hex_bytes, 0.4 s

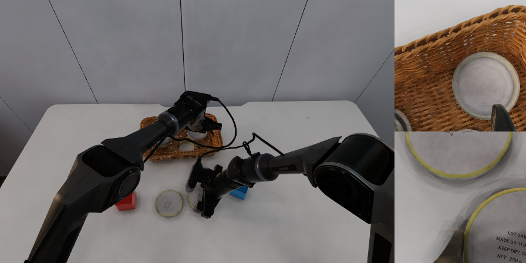R 14 668 289, -43 90 11, 28 1 96, 83. L 5 586 511, 11 87 49, 98 0 -22, 21. Camera 688, 0 77 64, 100 0 0

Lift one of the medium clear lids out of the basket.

8037FF80280080080046B8017FC800800800800CB9
